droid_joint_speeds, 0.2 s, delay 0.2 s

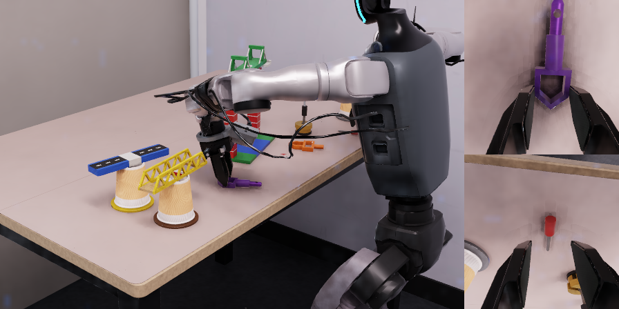R joints -1 -83 -6 -17 -69 -70 25, 187 -267 39, 22 2 -98, -10 100 0, 37. L joints -86 62 -95 33 -5 -54 -69, 259 179 17, -22 -12 -97, -44 90 -1, 31. Camera -489 1169 564, 55 -75 -37, -80 -60 1

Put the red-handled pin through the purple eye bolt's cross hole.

[-0.02, 0.07, 0.06, 0.03, -0.15, 0.02, -0.06, 0.56, 0.00, 0.00, 0.00, 0.00, 0.00, 0.00, 0.00, 0.76]
